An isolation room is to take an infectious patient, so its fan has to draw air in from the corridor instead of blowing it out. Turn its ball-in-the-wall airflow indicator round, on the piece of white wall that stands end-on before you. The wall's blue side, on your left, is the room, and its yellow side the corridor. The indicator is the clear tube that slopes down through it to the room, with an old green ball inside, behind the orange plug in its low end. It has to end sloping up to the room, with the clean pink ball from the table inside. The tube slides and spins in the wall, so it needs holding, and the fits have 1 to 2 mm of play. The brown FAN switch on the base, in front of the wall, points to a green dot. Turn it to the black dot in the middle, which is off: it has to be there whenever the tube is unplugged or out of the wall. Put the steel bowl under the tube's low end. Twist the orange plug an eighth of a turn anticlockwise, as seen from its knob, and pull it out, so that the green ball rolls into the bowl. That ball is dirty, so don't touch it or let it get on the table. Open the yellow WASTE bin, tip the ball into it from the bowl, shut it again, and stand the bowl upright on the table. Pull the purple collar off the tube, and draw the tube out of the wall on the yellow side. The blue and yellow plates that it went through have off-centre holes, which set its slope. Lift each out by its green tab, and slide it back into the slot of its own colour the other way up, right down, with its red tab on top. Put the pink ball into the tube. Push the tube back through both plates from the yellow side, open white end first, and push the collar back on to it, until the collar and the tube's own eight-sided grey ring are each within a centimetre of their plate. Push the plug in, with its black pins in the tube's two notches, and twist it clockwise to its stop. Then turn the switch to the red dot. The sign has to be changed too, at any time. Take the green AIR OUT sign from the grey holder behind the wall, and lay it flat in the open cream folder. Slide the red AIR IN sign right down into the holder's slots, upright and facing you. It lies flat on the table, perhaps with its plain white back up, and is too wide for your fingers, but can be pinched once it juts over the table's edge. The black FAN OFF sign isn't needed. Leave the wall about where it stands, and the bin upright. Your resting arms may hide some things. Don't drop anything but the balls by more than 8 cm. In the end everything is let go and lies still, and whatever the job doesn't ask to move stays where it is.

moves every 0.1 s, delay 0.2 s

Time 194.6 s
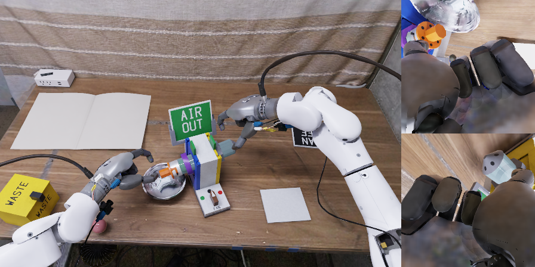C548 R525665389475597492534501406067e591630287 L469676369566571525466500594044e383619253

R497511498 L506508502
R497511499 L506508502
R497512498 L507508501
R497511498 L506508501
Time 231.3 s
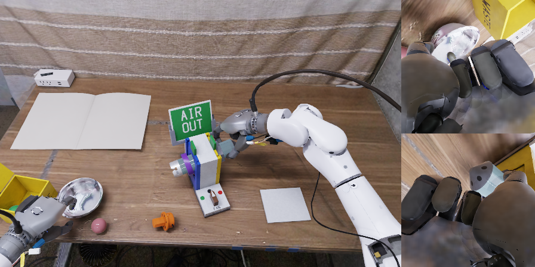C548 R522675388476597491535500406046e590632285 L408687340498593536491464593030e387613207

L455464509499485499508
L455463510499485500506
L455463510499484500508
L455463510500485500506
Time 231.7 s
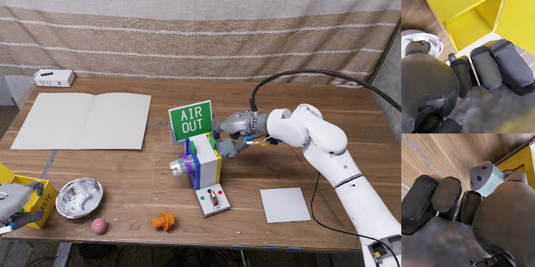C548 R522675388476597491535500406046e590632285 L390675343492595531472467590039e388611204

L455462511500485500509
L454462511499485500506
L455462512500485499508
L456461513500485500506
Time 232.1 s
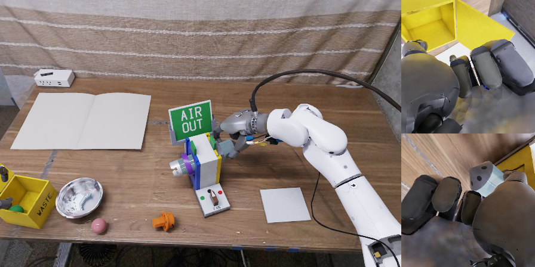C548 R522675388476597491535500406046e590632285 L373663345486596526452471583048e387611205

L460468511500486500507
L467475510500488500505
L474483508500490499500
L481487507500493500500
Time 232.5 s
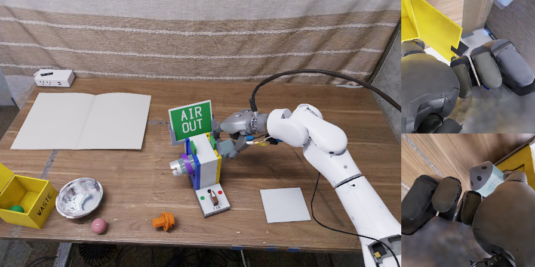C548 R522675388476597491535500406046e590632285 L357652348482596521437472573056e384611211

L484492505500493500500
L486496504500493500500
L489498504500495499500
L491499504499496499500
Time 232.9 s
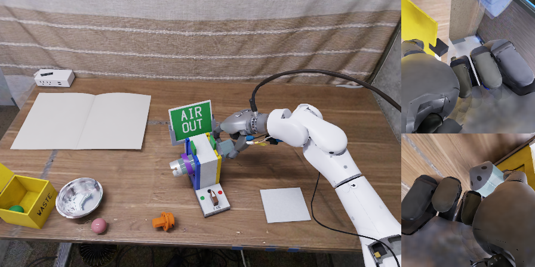C548 R522675388476597491535500406046e590632285 L350649350480596519430473566057e382610216

L491499503499496500500
L493499503500496500500
L493500502500497500500
L493500502499497500500
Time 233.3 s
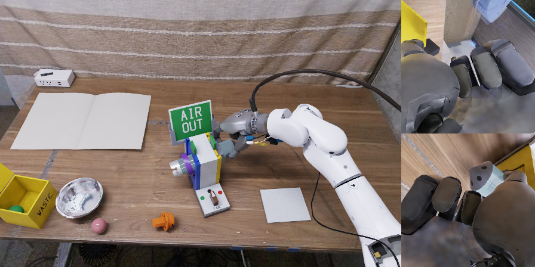C548 R522675388476597491535500406046e590632285 L346648351480597517426474562057e381610219

L494499502
L497498502
hold
hold
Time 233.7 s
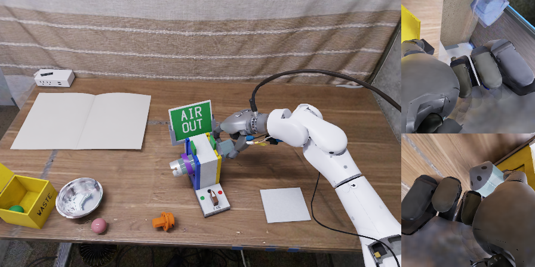C548 R522675388476597491535500406046e590632285 L345648351480597516424474560057e381610220

hold
L506513500
L512527498
L512527497
L518522495500499499500
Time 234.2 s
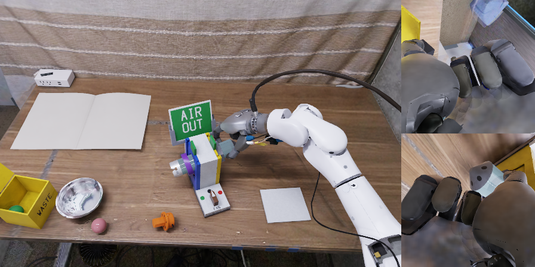C548 R522675388476597491535500406046e590632285 L347654351479597516424474560057e381611220

L525515496
L535507494
L539496493
L531491495
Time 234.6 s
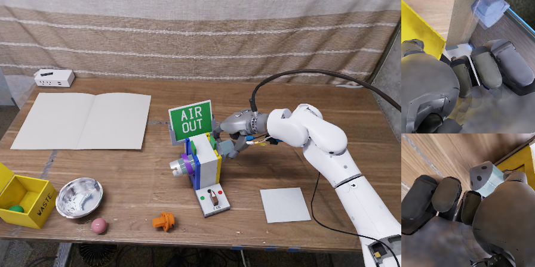C548 R522675388476597491535500406046e590632285 L356657349479596516423474558057e382613220

L532495496
L535498494
L533500494
L534505494
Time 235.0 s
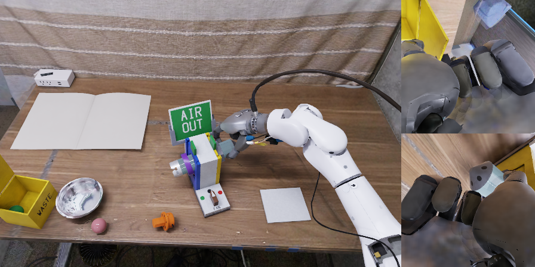C548 R522675388476597491535500406046e590632285 L366654347479596516423473558057e381612221

L536509493
L533511495
L532515495e504514509
L532519494e508520509
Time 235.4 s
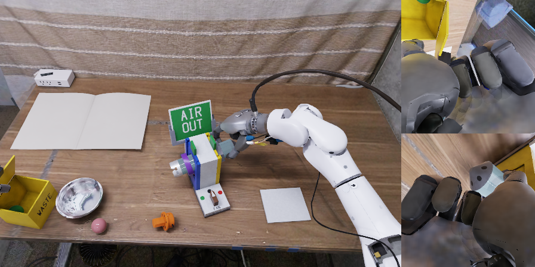C548 R522675388476597491535500406046e590632285 L379657345479596517424473559057e380612225

L530521495
L527525495
L523523497e514525501
L522526496e520531494
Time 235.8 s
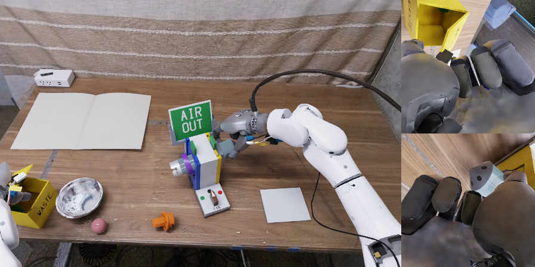C548 R522675388476597491535500406046e590632285 L388662344479596517424473558057e383617228

L514518497
L509515498
L506513499e518519488
L506515498e522523484
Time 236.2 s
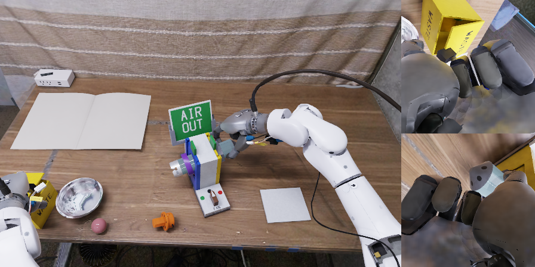C548 R522675388476597491535500406046e590632285 L394669343479596516424474559057e388626227

L504513497
L502509499
L503508499e517514489
L504508499e520515487
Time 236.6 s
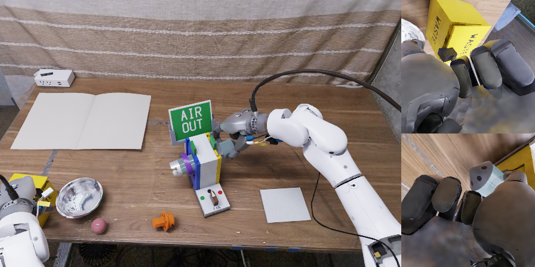C548 R522675388476597491535500406046e590632285 L396674342479597516424474559057e395632223

L502508498
L501507499
L501504500
L501502500e509506494
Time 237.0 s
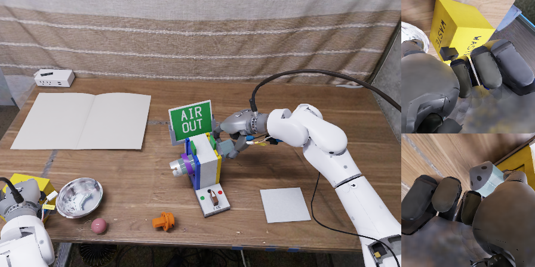C548 R522675388476597491535500406046e590632285 L397677342480597516424474559057e399635221

Le508505494
L500502499
L499502498
L499501498
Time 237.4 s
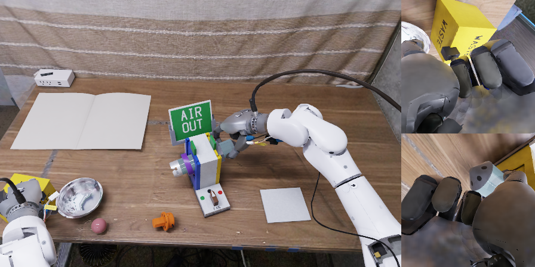C548 R522675388476597491535500406046e590632285 L398677342480596516424474559057e401637220

hold
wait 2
L512486504500503498500
L523471508500505495500
L532473514502507494506
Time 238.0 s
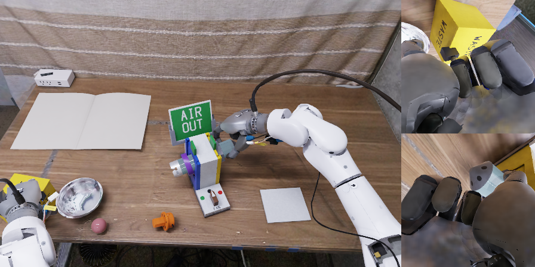C548 R522675388476597491535500406046e590632285 L399677342481597515424476560057e401637221

L533482517504507494506
L536495515503507493500e510510506
L525497511502505496500e509508504
L525496511502505496505
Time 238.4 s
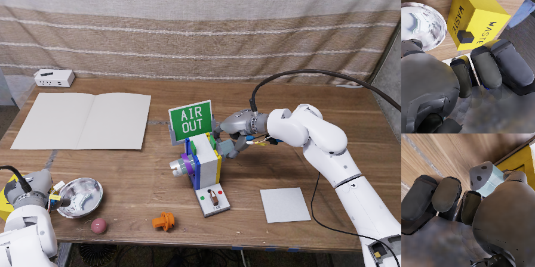C548 R522675388476597491535500406046e590632285 L411671346491598518428481566061e401637223

L531496513503506494505
L538496515503507493500
L525496511502505495500
L525495511502505495500
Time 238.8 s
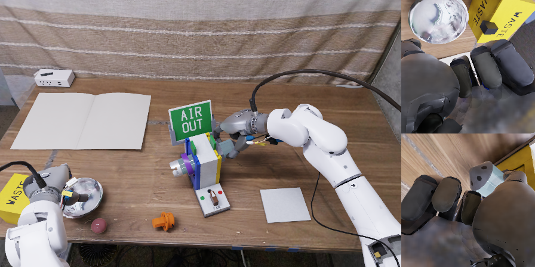C548 R522675388476597491535500406046e590632285 L423671351501598520432486572065e404640226

L530495513503506494500
L537495515503507493500
L525496511502505496500
L525496511502505496507
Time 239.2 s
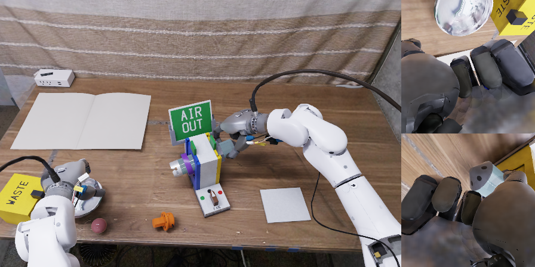C548 R522675388476597491535500406046e590632285 L435670355511597522437490577065e407643229

L530496513502506494507
L537496515503507493500
L524496511503505496500
L524497510502505496505
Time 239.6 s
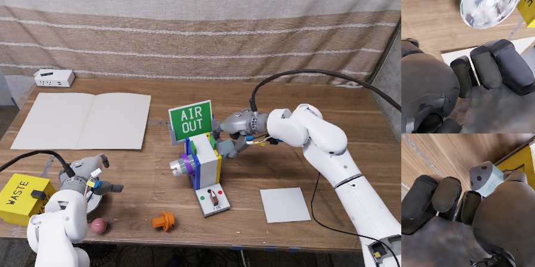C548 R522675388476597491535500406046e590632285 L445670359519596522441493581071e409645231

L530497512502506494505
L536496515502507493500
L524496511502505496500
L524495512502505496500
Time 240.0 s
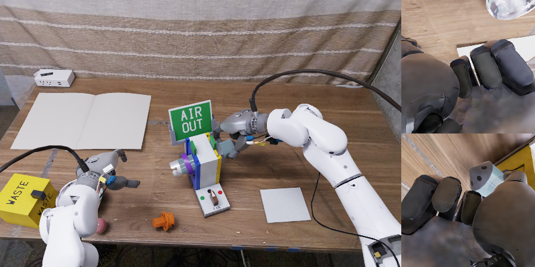C548 R522675388476597491535500406046e590632285 L457670363529593521448496585075e413647235

L530496513502506494500
L536496515503507493500
L523496511502504495500
L524497511502504495507
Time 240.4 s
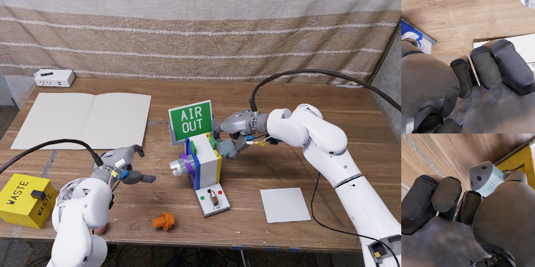C548 R522675388476597491535500406046e590632285 L468670367537590521455498589075e416649239

L530497513502506494507
L537497514502507493500
L523496511502504496500
L519503509502503498500
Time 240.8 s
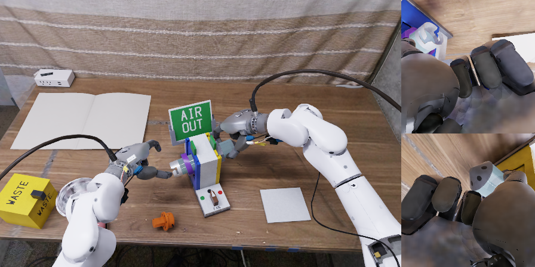C548 R522675388476597491535500406046e590632285 L478670371545587519461501592081e419650242

L519509509502502498500
L520511508501502498500
L515507506
L511506505
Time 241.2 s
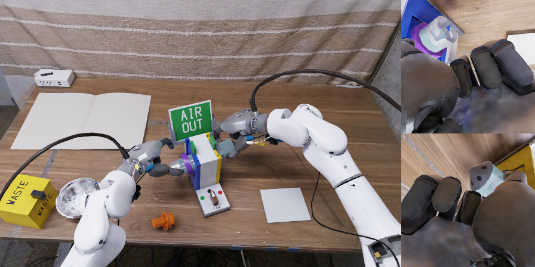C548 R522675388476597491535500406046e590632285 L485674374549585518464501593081e423651245

L509506504
L507506503
L505504503
L505503504
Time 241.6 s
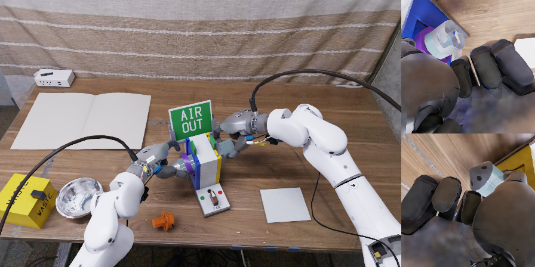C548 R522675388476597491535500406046e590632285 L488677374549585518464501593081e425651246

L505503504
L505503503
L504503503
L503500502501501499460
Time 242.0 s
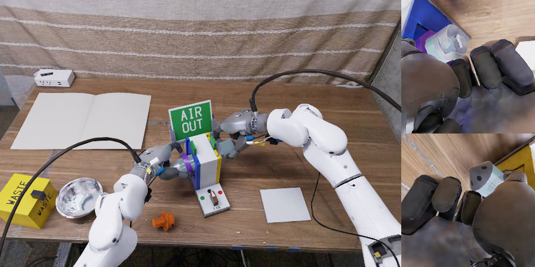C548 R522675388476597491535500406046e590632285 L489680375549585518464501593081e426652247

L502497502501501499460
L501497502501500500460
L500497502501500500460
L500497502501500500460
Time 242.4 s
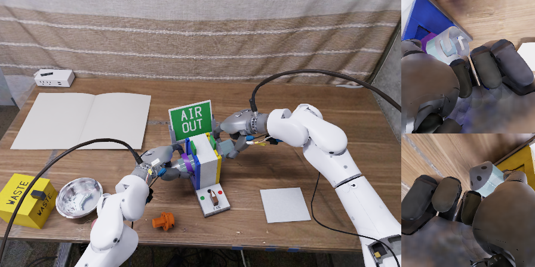C548 R522675388476597491535500406046e590632285 L490680375550585518465501594065e426652247

L500497502
L500497502
L500498501
L500498501
L500498501
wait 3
L492500498
L483502495
L476505493
L472507493
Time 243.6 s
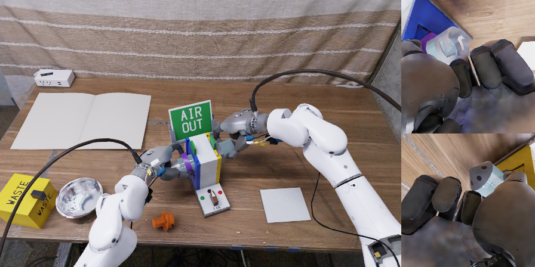C548 R521675387476597491535500406046e590632285 L489680375550584518466500594065e424651246

L480506495
L482506496
L482506495
L480506495
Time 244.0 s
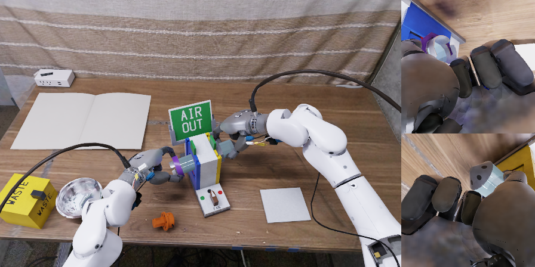C548 R522675387476597491535500406046e590632285 L482681372550584518466500594065e420650241

L486505497
L489504498
L490504497
L488504497
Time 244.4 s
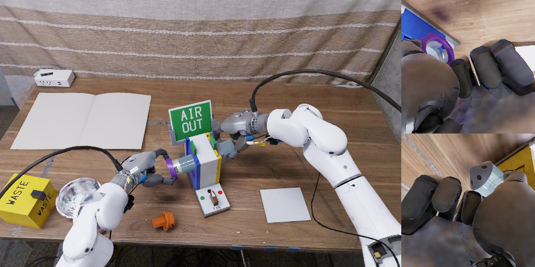C548 R522675388476597491534500406046e590632285 L478682371550585519466500594065e418649239

L489504497
L490505496
L491506495
L494505496
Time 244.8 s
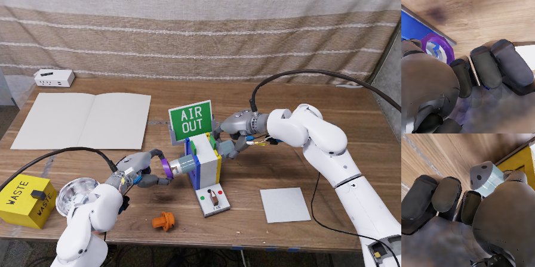C548 R522675388476597491535500406046e590632285 L475682371550585519465499594065e417649238

L496504498
L498503498
L498504498
L499504498
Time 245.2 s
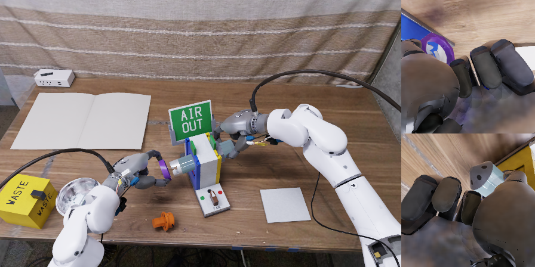C548 R522675388476597491535500406046e590632285 L473682370550585519465500594065e416649237

L499504498
L499503498
L499503498
hold
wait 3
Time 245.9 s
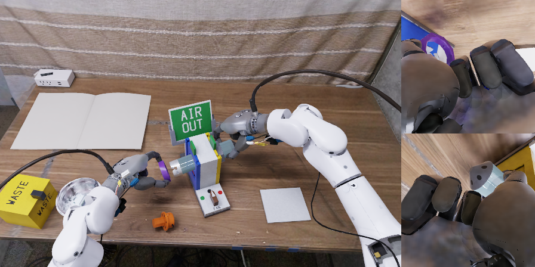C548 R522675387476597491535500406046e590631285 L473684370549585518465501594065e416648240

R510498504 L493505512498500504490
R520497507 L485510524497500508490
R523496509 L485507527498500508490
R526496509 L486507527498500508490
R526495510 L485510528497501509490
R525496509 L487508525497501508490
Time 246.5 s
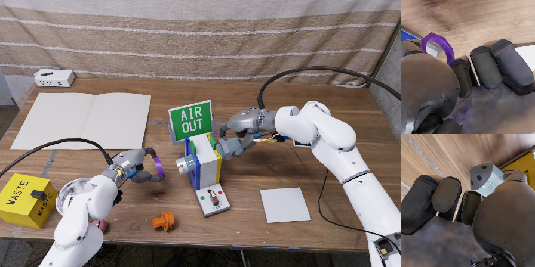C548 R528674390475596491535500406046e592630286 L467687378541590514464501593065e415648247

R528496510 L490510521498500506490
R531495511 L493515517498500505490
R538494513 L497519510499501504490
R539494514 L501517505
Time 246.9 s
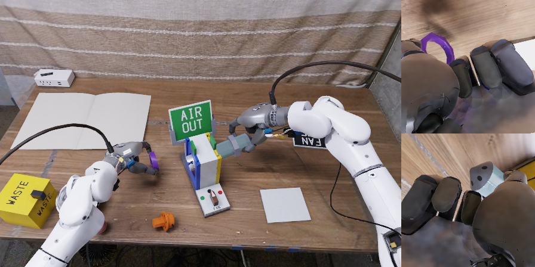C548 R537672393475596491536500407046e595626288 L461693386532594510464502593065e414647255

R538494514 L503510501500501500523
R537494514 L503504500500500500523
R537497512500503500490 L503502499500500500520
R539500511500505500490 L503501499
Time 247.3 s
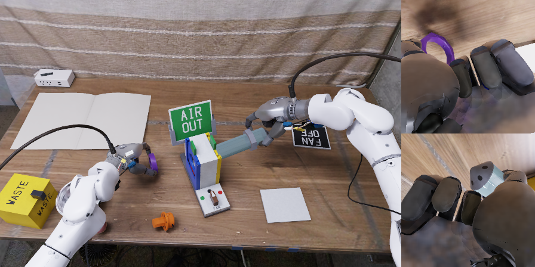C548 R551670398476597491535500406046e598621290 L461697387531595511465501594080e415646258

R532514502499510502490 L502500499
R524525495499514503490 L502500500
R516529489498512503490 L502500500
R515533486497512503490
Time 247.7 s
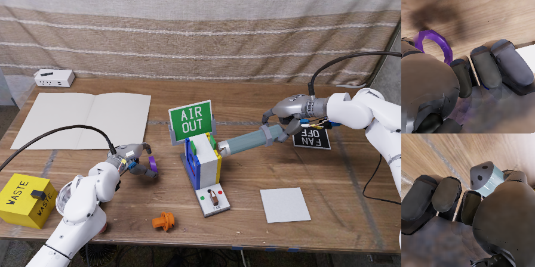C548 R561673400472596494524501403046e601620288 L461697387531595510465501594082e415646258

R517532488498514503490
R515529489498512502490
R512528489498509502490
R509523493499507502490
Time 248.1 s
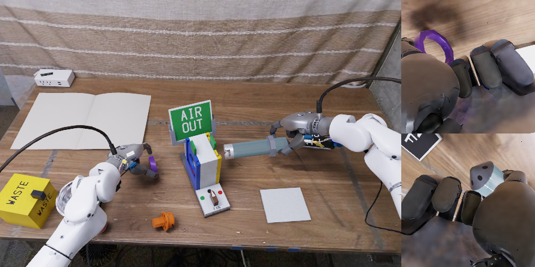C548 R567684396468595496508499400046e602626279 L461697387531595510465501594082e415646258

R507520494499507502490
R505517495499506502490
R504512496500504501490
R502510498
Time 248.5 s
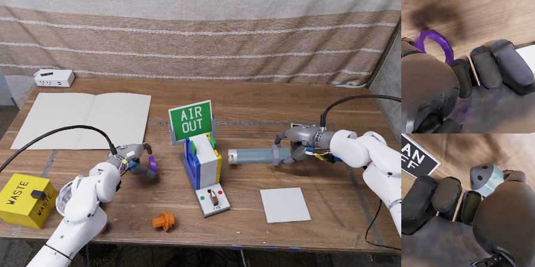C548 R570692393465594498498498400046e602630274 L461697387531595510465501594082e415646258

R501509500
R500509501
R500509500
R499508501
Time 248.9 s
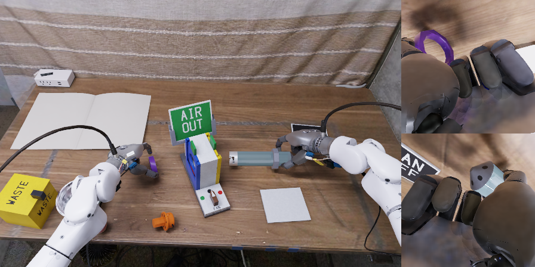C548 R571695393465594499497498400046e601630273 L461697387531595510465501594082e415646258

R500507501
R500504501500500500531
R500504500499500500531
R500503499499501500525
